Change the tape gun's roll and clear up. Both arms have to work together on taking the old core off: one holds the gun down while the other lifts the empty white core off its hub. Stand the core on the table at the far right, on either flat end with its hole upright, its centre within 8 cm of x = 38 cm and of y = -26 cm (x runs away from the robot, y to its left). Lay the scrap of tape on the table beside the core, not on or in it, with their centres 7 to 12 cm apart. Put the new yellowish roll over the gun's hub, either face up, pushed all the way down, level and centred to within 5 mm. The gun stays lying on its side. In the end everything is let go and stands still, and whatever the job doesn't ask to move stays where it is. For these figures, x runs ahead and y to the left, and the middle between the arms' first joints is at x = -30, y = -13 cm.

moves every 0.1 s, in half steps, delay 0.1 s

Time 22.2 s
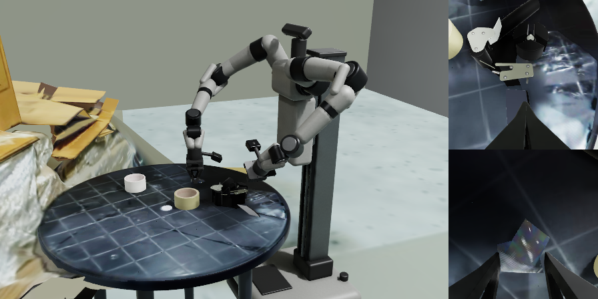C520 R471699700501600499508499400042e494606776 L524674646473571566593500537000e600578627

R396500515497544503500
R400502512497546503500
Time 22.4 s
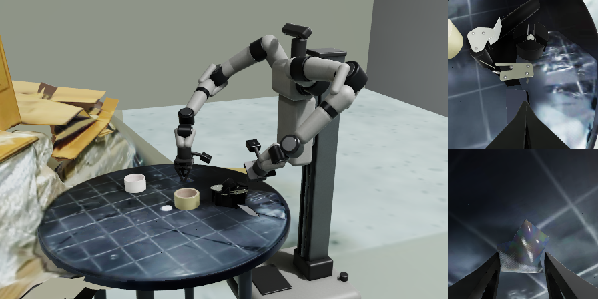C520 R457699703498600499488499401042e494607775 L524674646473571566593500537000e600578627

R402504511497544503500
R414504507497542501500
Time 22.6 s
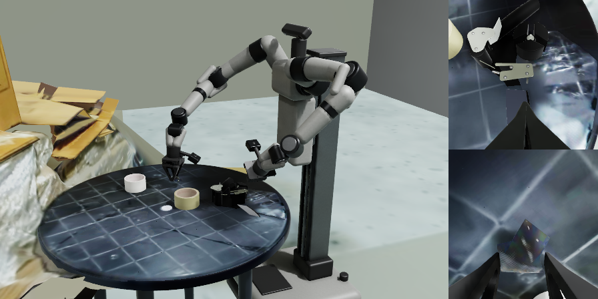C520 R446699705496600498472497404042e494608773 L524674646473571566593500537000e600578627

R426506505497542501500
R456526499497522501500
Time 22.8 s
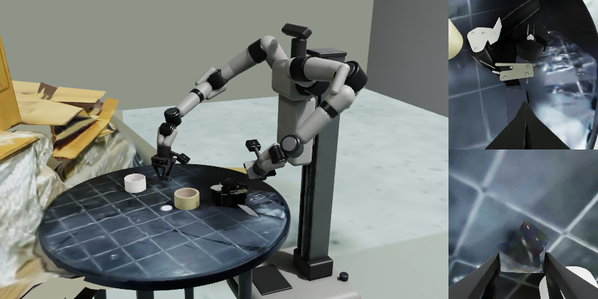C520 R437699707495600498457496410042e493610770 L524674646473571566593500537000e600578627

R477544494
R496542492
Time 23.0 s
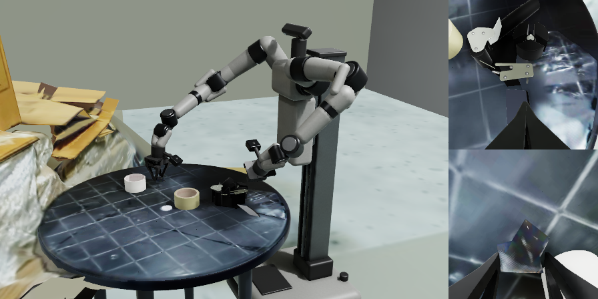C520 R432701708495600499450496414042e493612766 L524674646473571566593500537000e600578627

R507530488
R500508487497498501513
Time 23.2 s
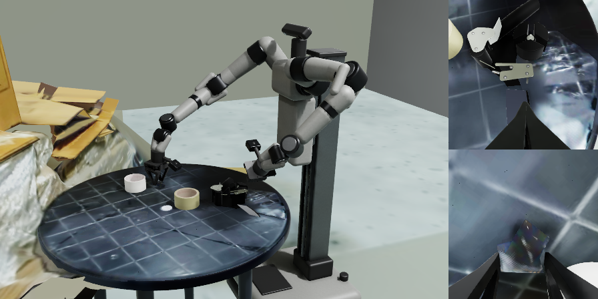C520 R433706709496600499450497414042e494614763 L524674646473571566593500537000e600578627

R497500490497498501513
R496498492499498502509
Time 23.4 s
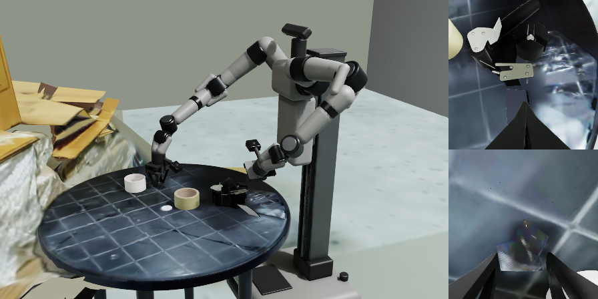C520 R433707708496600499450497414049e494615763 L524674646473571566593500537000e600578627

R496498494
R496496492
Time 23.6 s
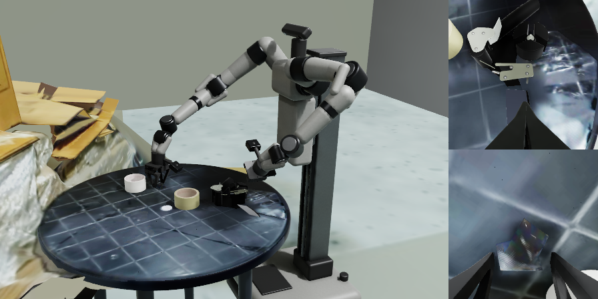C520 R433707708496600499450497414054e494615763 L524674646473571566593500537000e600578627

R498496495
R499498497
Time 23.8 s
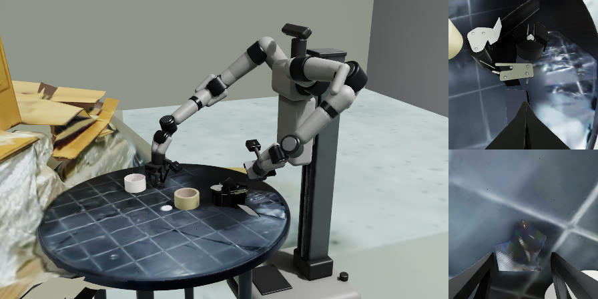C520 R433707707496600499450497413054e494615762 L524674646473571566593500537000e600578627

hold
hold
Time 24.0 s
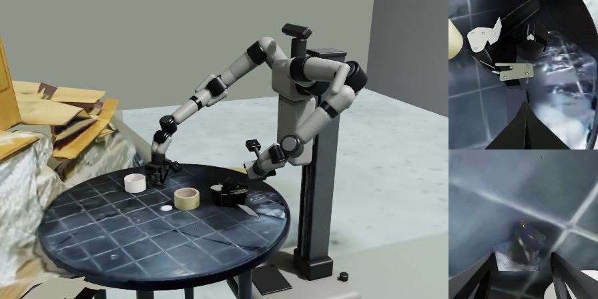C520 R433707707496600499450497413054e494615762 L524674646473571566593500537000e600578627

hold
R502468494
R504436489
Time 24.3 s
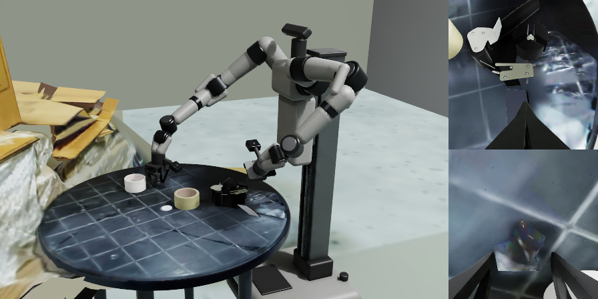C520 R433706707496600498451496413054e494614763 L524674646473571566593500537000e600578627

R514412462
R522410444
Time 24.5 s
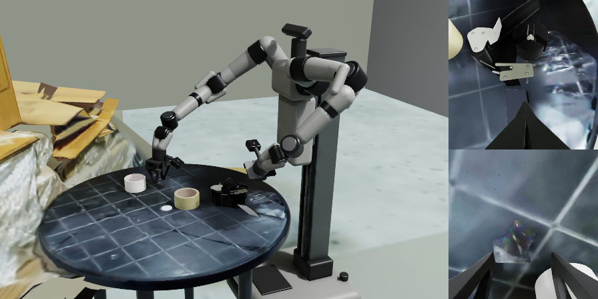C520 R434702705496600497452496412054e493612765 L524674646473571566593500537000e600578627

R535442432498508495477
R541472428493516491477
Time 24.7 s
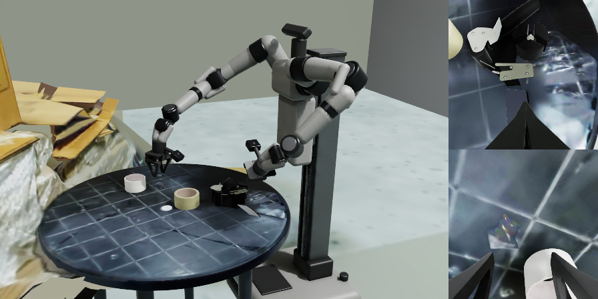C520 R435691698494600497450495414048e493608765 L524674646473571566593500537000e600578627

R542488430489528483487
R548490426485536477500
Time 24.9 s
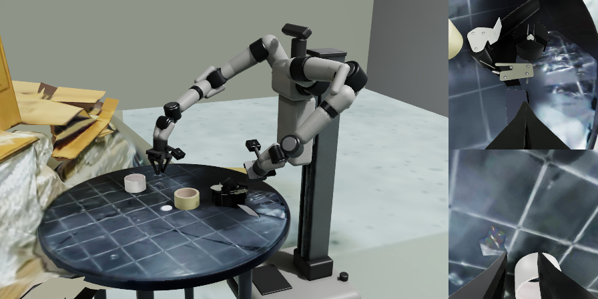C520 R437688693495600495446493416028e493607764 L524674646473571566593500537000e600578627

R550488420481540476500
R550484416483540477500
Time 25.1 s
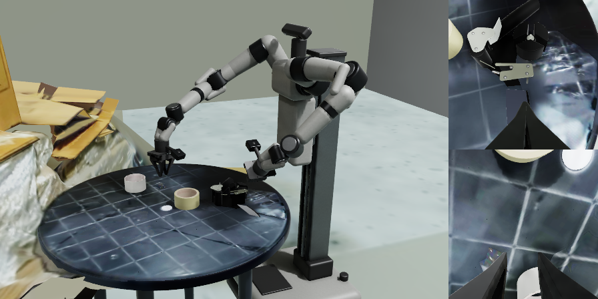C520 R442687685502599489433493426029e493609760 L524674646473571566593500537000e600578627

R552484415483538477500
R553484413481538476500
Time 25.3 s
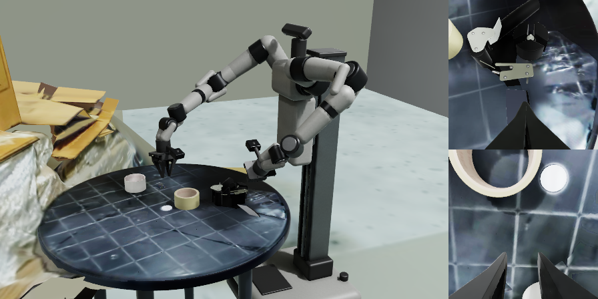C520 R446685677507598483422494437029e493611757 L524674646473571566593500537000e600578627

R544492427482534479500
R537502439485528482500
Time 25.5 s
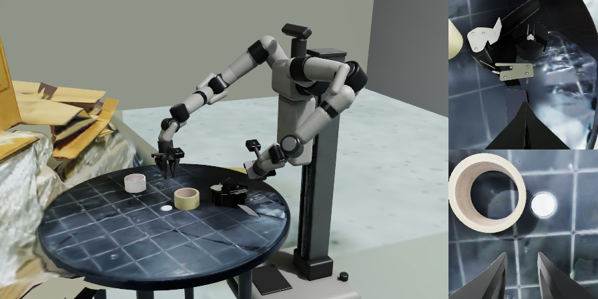C520 R450683669511596475415497448029e494613754 L524674646473571566593500537000e600578627

R532522452491516488500
R531536456498506495500
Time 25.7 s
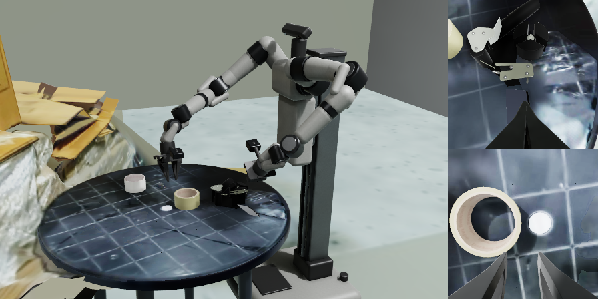C520 R452683664513595470411498454029e495614752 L524674646473571566593500537000e600578627

R521530478
R510512491
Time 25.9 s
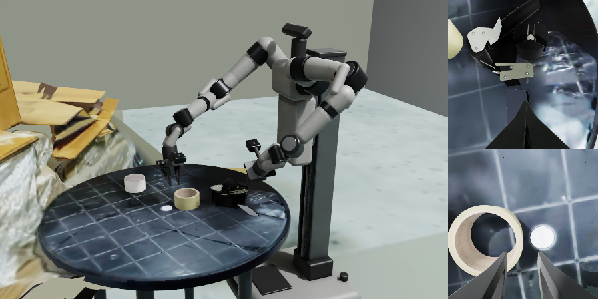C520 R455686660514594469410499456029e496616748 L524674646473571566593500537000e600578627

R502504501
R499504504
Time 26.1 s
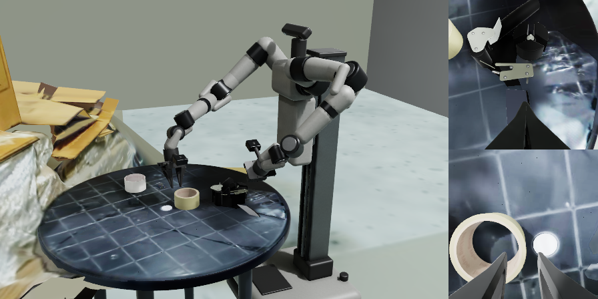C520 R457687658515594468410499456029e497617747 L524674646473571566593500537000e600578627

R498504506
R498504506
R499504504
R501502503
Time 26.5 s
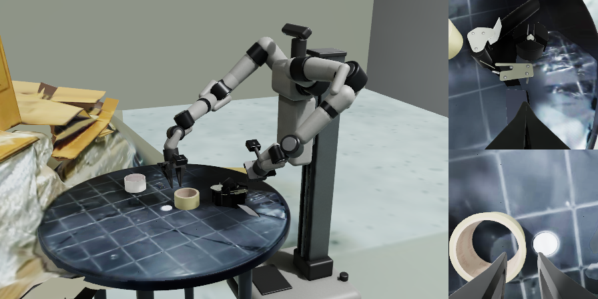C520 R456687658515594469410500456029e497617747 L524674646473571566593500537000e600578627

R499502502
hold
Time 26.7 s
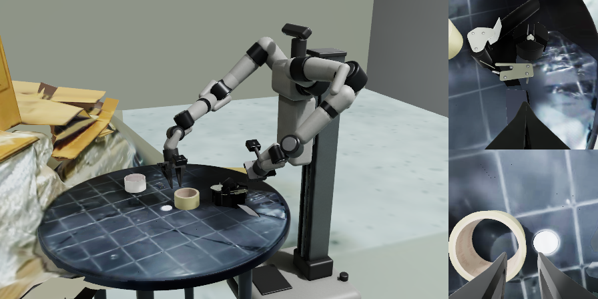C520 R456687659515594469410500457029e497617747 L524674646473571566593500537000e600578627

hold
R500522500
R500546500
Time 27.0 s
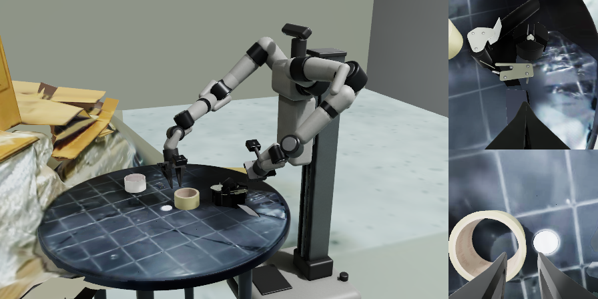C520 R456688659514594469410500457029e497617746 L524674646473571566593500537000e600578627

R505556498
R510552495
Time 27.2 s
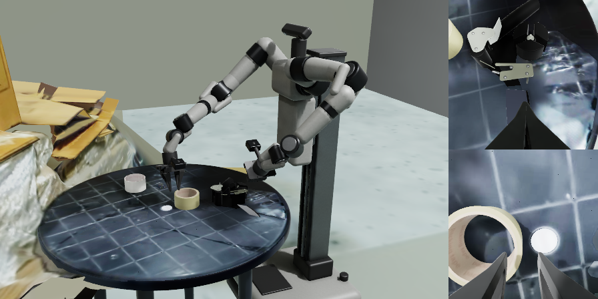C520 R455693660513594470409499458029e497619745 L524674646473571566593500537000e600578627

R507528492
R503510491
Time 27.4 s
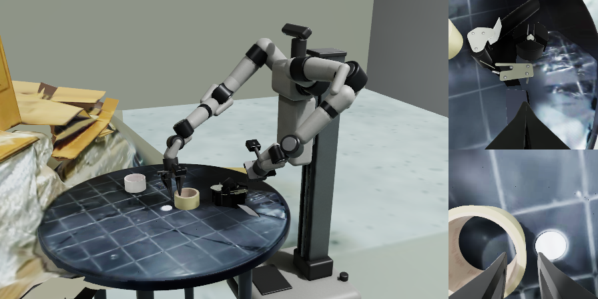C520 R456697660514594470409500458029e498620744 L524674646473571566593500537000e600578627

R503502492
R502504494
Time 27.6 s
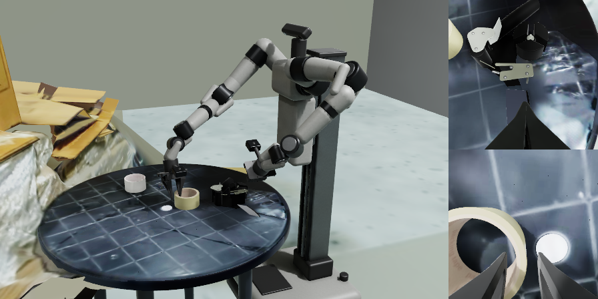C520 R456698660514594470409500458029e499621743 L524674646473571566593500537000e600578627

R503504497
R503502497
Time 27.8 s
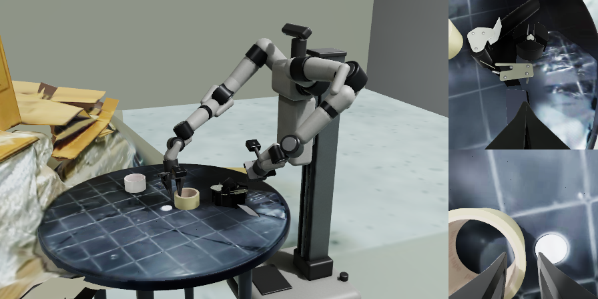C520 R456698659514594470409500458029e499621743 L524674646473571566593500537000e600578627

R502500494498498499471
R501500496498498499471
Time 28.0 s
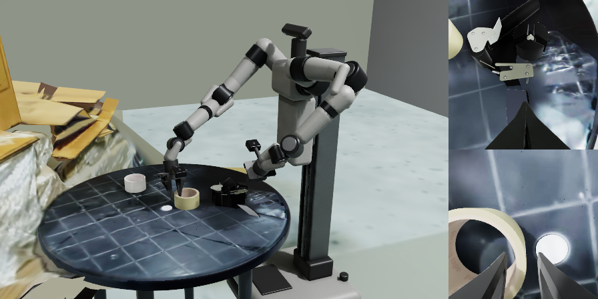C520 R456699659514594470409500458029e499621743 L524674646473571566593500537000e600578627

R503500497498500499485
R503502499501500498492
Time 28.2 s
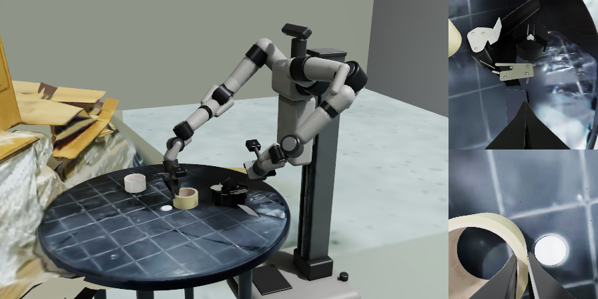C520 R456698659514594469410499457009e499621743 L524674646473571566593500537000e600578627

R503502499500500500492
R503502499500500500492
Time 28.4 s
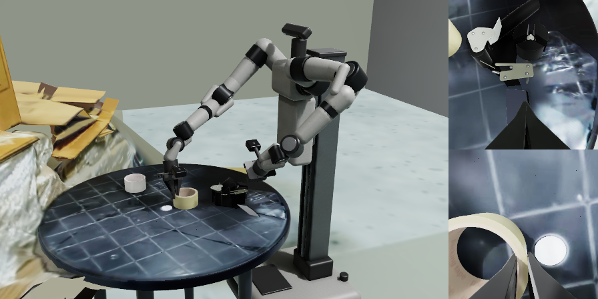C520 R456698659514594469410499457009e499621743 L524674646473571566593500537000e600578627

R504468501
R508436501
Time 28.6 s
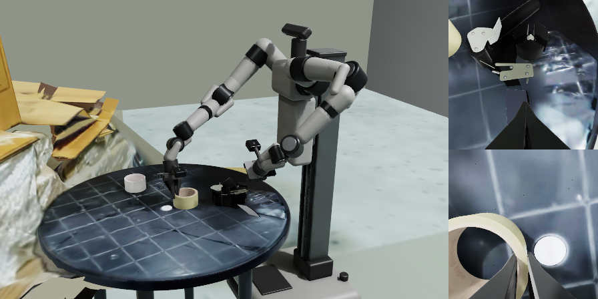C520 R455698659514594469410500457009e499621742 L524674646473571566593500537000e600578627

R509398503
R508374507
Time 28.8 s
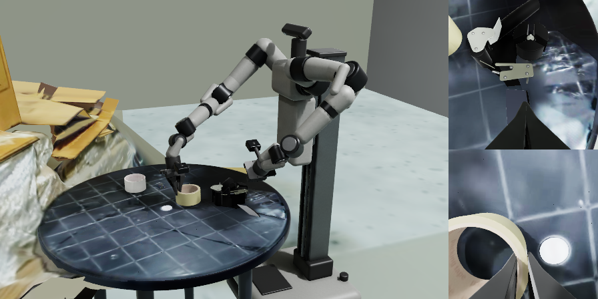C520 R458695659515594469410500457009e498620745 L524674646473571566593500537000e600578627

R543396522499502504492
R576430536496504505492
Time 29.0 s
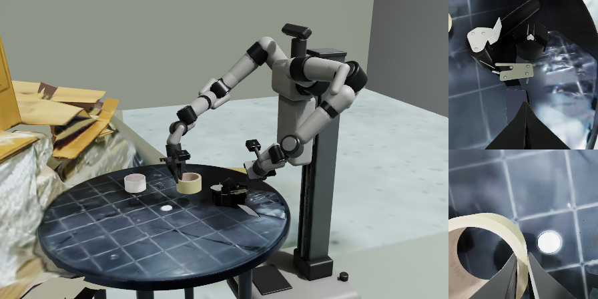C520 R459683659515594468409499457009e496616750 L524674646473571566593500537000e600578627

R606478549497504503492
R607502558499508504492
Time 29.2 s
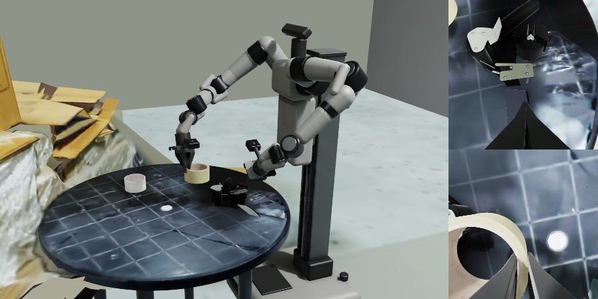C520 R467673661512593466409496458009e494614757 L524674646473571566593500537000e600578627

R608506554499508504492
R614502550497506503492
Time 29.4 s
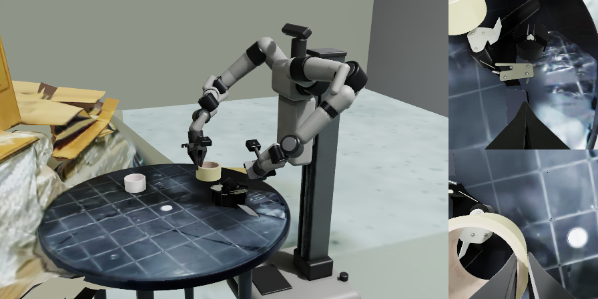C520 R480673667509593464408494461009e495618766 L524674646473571566593500537000e600578627

R603498544494506504492
R598502542494506504492
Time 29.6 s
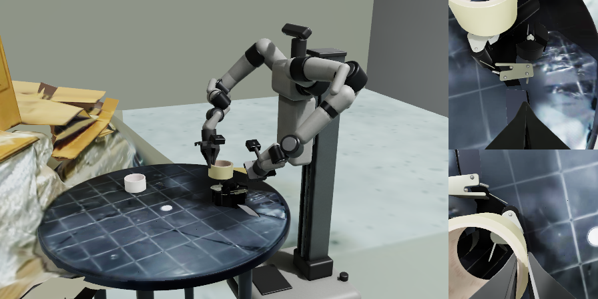C520 R489673671507593463408492463009e496620770 L524674646473571566593500537000e600578627

R569516532
R547526522
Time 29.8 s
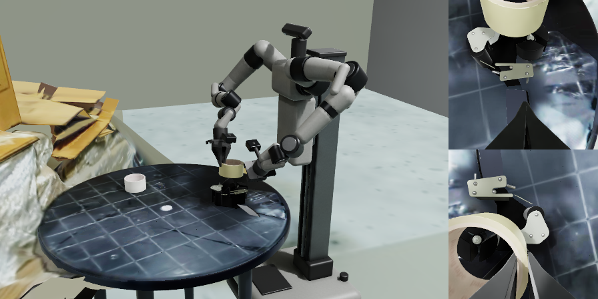C520 R501673675505592460407490465009e499626774 L524674646473571566593500537000e600578627

R517534512
R509536505
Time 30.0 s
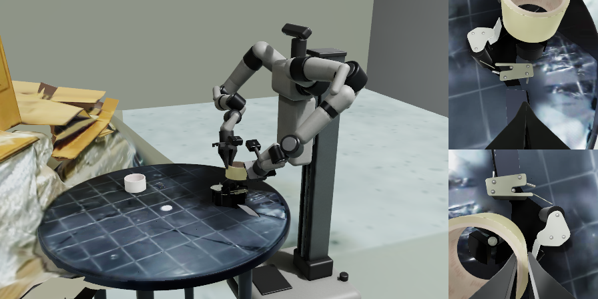C520 R505676677506592461407491465009e501628776 L524674646473571566593500537000e600578627

R503532503
R499526502
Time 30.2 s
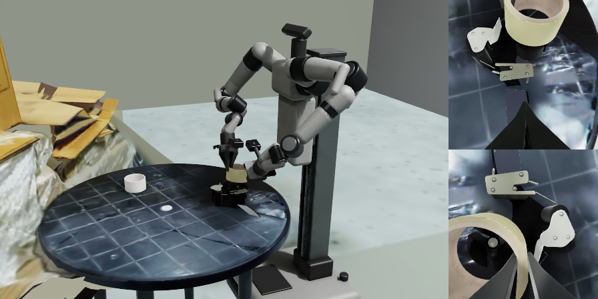C520 R506680677505592460407490466009e502631776 L524674646473571566593500537000e600578627

R494510500e496492499
R494502500e494490498
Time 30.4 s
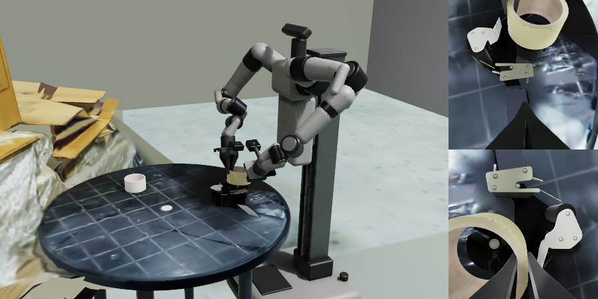C520 R506682678505592460406490466009e503632777 L524674646473571566593500537000e600578627

R499500502
hold
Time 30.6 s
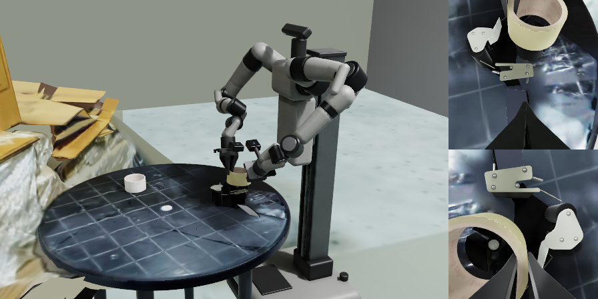C520 R506683678505592460406491466009e503631777 L524674646473571566593500537000e600578627

hold
hold
hold
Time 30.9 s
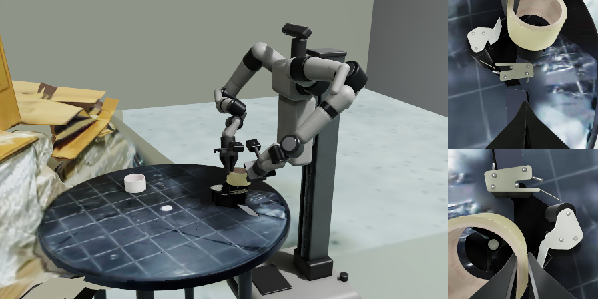C520 R506682678505592460406491466009e503631777 L524674646473571566593500537000e600578627

hold
hold
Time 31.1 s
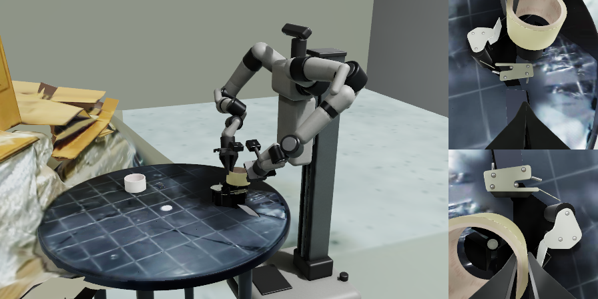C520 R506682678505592460407490466009e502631777 L524674646473571566593500537000e600578627

hold
R501506498
R501512498
R501518498
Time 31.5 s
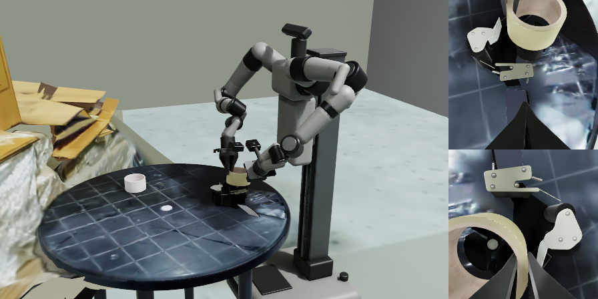C520 R506683678505592460407490466009e502631777 L524674646473571566593500537000e600578627

R499518497
R499518497
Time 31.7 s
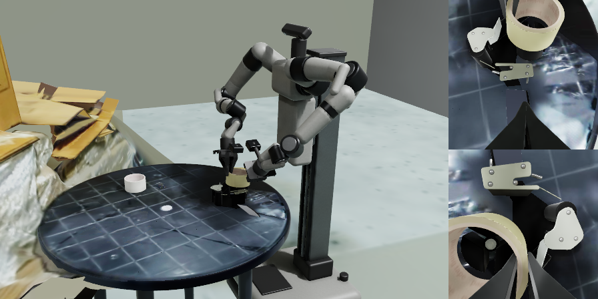C520 R505684678505592461407490466009e503631777 L524674646473571566593500537000e600578627

R498516495
R498516495
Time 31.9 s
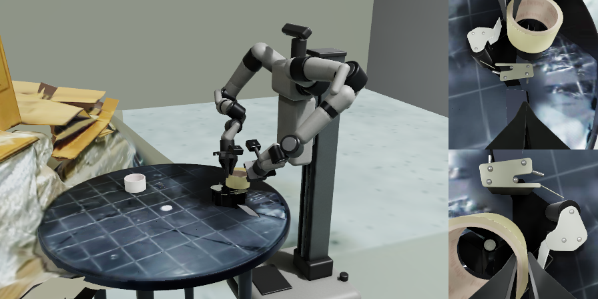C520 R505686678505592461407490465009e503632777 L524674646473571566593500537000e600578627

R497520497
R499512497
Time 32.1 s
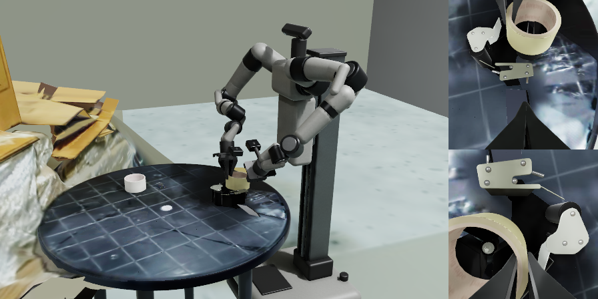C520 R505687677505592461407490465009e503632777 L524674646473571566593500537000e600578627

R499504497
hold
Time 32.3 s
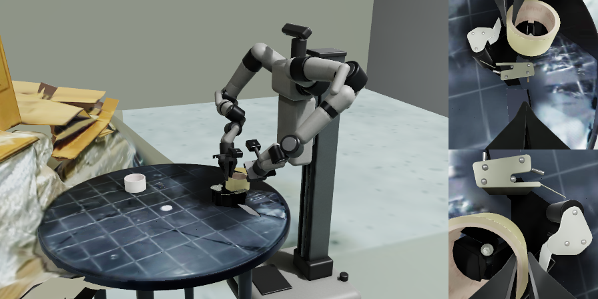C520 R505688677505592461407490466009e503632777 L524674646473571566593500537000e600578627

hold
hold
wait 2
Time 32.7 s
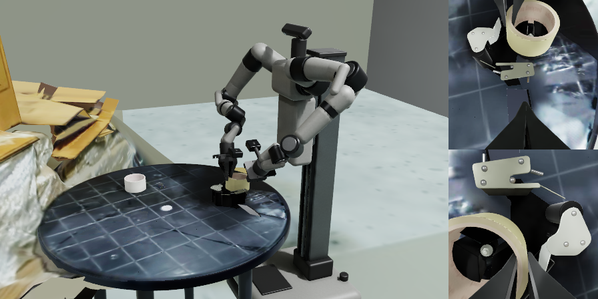C520 R505688677504592461407490466009e503633777 L524674646473571566593500537000e600578627

hold
hold
R501514498511500493492
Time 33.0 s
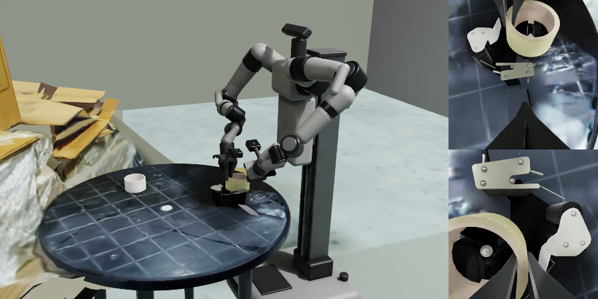C520 R505688677504592461407490466009e504633776 L524674646473571566593500537000e600578627

R499528496520500486492
R501526496515500488492
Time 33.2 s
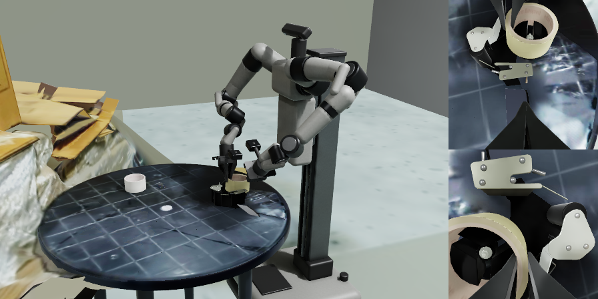C520 R505691677506593464406493466009e503633774 L524674646473571566593500537000e600578627

R506514496505500493492
R506512500
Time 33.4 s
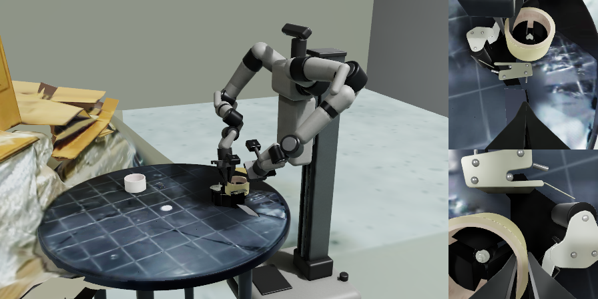C520 R504693676509594468406497466009e503632771 L524674646473571566593500537000e600578627

R504512501
R504506501501498498514
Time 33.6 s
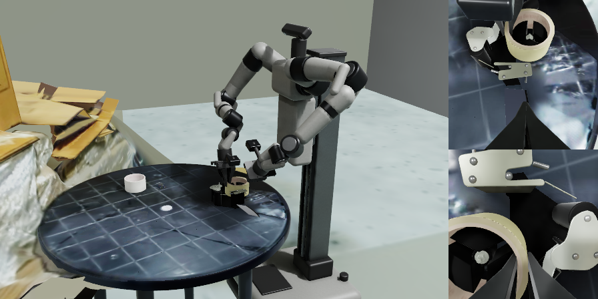C520 R504694676509595468406497466009e503633771 L524674646473571566593500537000e600578627

R504500499501498498509
R506500500501498498507
